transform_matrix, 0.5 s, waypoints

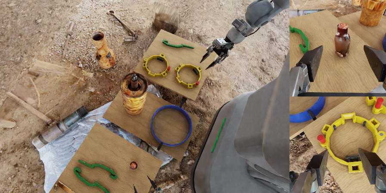R 210 -313 200, 31 56 -77, 83 -55 -6, 47. L 229 311 184, 81 -46 -37, -49 -87 0, 62. Camera 255 238 917, 18 -32 -93, -87 -49 0
right matrix: 0.455 0.833 0.314 0.210 0.619 -0.549 0.561 -0.313 0.640 -0.061 -0.766 0.200; gripper: 0.047
left matrix: 0.319 -0.493 0.810 0.229 -0.180 -0.870 -0.459 0.311 0.931 0.000 -0.366 0.184; gripper: 0.062

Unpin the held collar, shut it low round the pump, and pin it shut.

right matrix: 0.386 0.855 0.346 0.204 0.635 -0.518 0.573 -0.366 0.669 -0.001 -0.743 0.150; gripper: 0.048
left matrix: 0.312 -0.493 0.812 0.228 -0.177 -0.870 -0.460 0.312 0.933 0.000 -0.359 0.197
